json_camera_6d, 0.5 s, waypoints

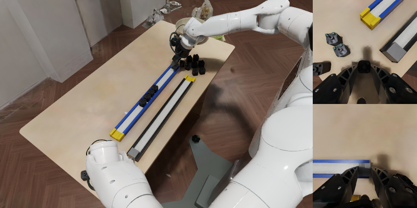R 103 -230 1153, -31 42 85, 54 -66 52, 33. L -159 250 785, -7 36 93, 98 -17 14, 31. Camera 799, 0 -62 -78
{"right": {"position": [0.103, -0.230, 1.153], "rotation": [-0.784, -0.621, 0.020, 0.537, -0.661, 0.524], "gripper": 0.033}, "left": {"position": [-0.159, 0.250, 0.785], "rotation": [-0.206, -0.919, 0.337, 0.976, -0.169, 0.136], "gripper": 0.031}}

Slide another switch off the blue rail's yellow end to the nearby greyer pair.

{"right": {"position": [0.103, -0.230, 1.153], "rotation": [-0.783, -0.622, 0.021, 0.538, -0.660, 0.524], "gripper": 0.019}, "left": {"position": [-0.153, 0.214, 0.771], "rotation": [-0.203, -0.919, 0.338, 0.977, -0.166, 0.134], "gripper": 0.043}}
